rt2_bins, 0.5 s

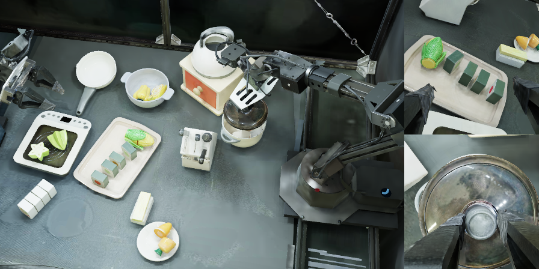R 150 -257 131, 20 26 -94, 81 -58 1, 25. L 55 195 188, -10 -93 -35, -94 -4 35, 63. Camera -675 -269 1219, 55 8 -83, 15 -99 0

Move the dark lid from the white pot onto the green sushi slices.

0 130 171 155 128 129 140 255 128 128 128 128 128 129 2
